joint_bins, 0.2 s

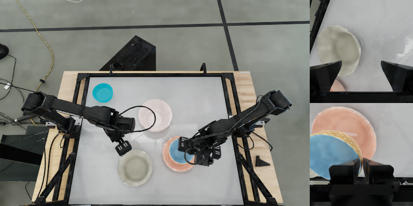R joints 25 86 66 -55 -4 -55, -140 -177 129, -18 18 -97, -19 -97 -15, 5. L joints -8 89 64 -55 21 -46, -106 169 124, -37 -13 -92, 74 55 -37, 80. Camera -284 -2 1008, 42 0 -91, 0 -100 -1

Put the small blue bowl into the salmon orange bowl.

128 128 128 128 128 128 0 127 140 136 122 133 124 255
